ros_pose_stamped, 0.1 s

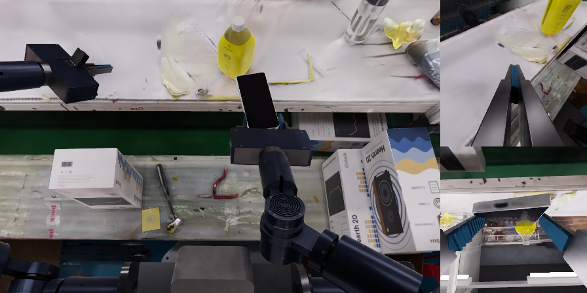R 404 -110 584, 81 0 -58, 2 100 3, 80. L 544 282 582, 53 -53 -66, -70 -72 1, 0. Camera 74 -10 1261, 36 0 -93, 0 -100 0
right_pose: {position: {x: 0.4041, y: -0.1097, z: 0.5835}, orientation: {x: 0.015, y: 0.890, z: 0.010, w: 0.456}}
right_gripper: {position: 0.0795}
left_pose: {position: {x: 0.5438, y: 0.2819, z: 0.5819}, orientation: {x: 0.844, y: -0.341, z: 0.382, w: 0.161}}
left_gripper: {position: 0.0000}

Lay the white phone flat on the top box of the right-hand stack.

right_pose: {position: {x: 0.4014, y: -0.1227, z: 0.5819}, orientation: {x: 0.039, y: 0.889, z: -0.002, w: 0.457}}
right_gripper: {position: 0.0387}
left_pose: {position: {x: 0.5438, y: 0.2817, z: 0.5818}, orientation: {x: 0.844, y: -0.341, z: 0.382, w: 0.162}}
